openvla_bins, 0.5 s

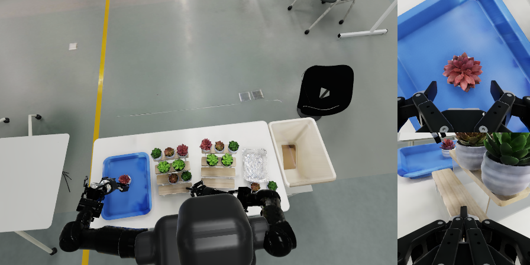R -60 326 1268, -86 -8 51, 32 -86 39, 0. L -453 293 1284, 15 10 98, 92 35 -18, 88. Camera 1356, -1 -41 -91

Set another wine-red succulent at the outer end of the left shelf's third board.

128 128 128 128 128 128 0 131 131 154 128 128 128 254
